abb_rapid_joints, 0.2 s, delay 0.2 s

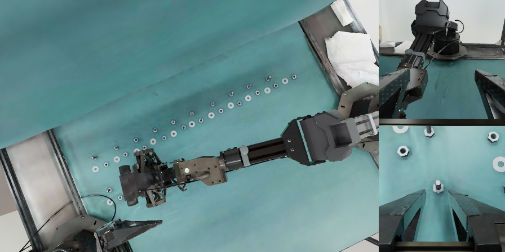R joints -11 61 -48 -1 32 1, 128 253 35, 13 70 -71, 98 -18 0, 21. L joints 1 -57 69 -2 -15 1, 8 183 307, 3 -100 3, -100 -3 0, 62. Camera 136 75 760, 10 -5 -99, -42 -91 0
T_ROB_R: MoveAbsJ [-10.6,61.3,-47.9,-0.6,31.5,0.7], vmax, fine, tool0;
T_ROB_R: g_MoveTo 21.0;
T_ROB_L: MoveAbsJ [0.8,-56.7,69.4,-1.6,-14.6,1.2], vmax, fine, tool0;
T_ROB_L: g_MoveTo 62.4;

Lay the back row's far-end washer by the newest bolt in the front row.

T_ROB_R: MoveAbsJ [-15.3,38.8,-12.3,7.9,26.6,-12.5], vmax, fine, tool0;
T_ROB_R: g_MoveTo 33.4;
